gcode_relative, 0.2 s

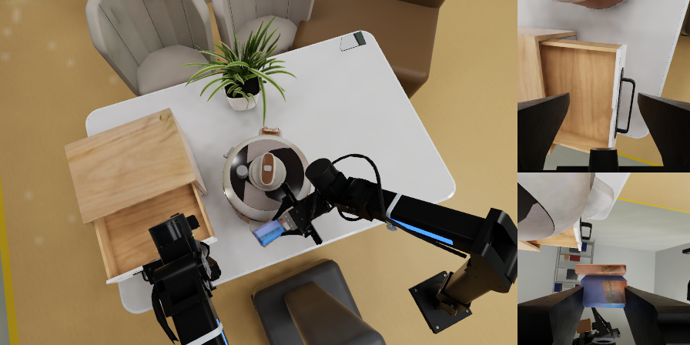R 324 79 305, -9 90 -43, -99 -14 -8, 35. L 356 265 369, 28 -1 -96, -96 -4 -28, 66. Camera 271 151 1064, 26 -11 -96, -39 -92 0

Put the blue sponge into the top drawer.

T1 G91 G1 X27.8 Y43.1 Z7.4 A1.0 B-1.9 C-0.7 S0.0
T2 G91 G1 X14.3 Y-20.1 Z-2.8 A-0.5 B2.7 C0.8 S67.2
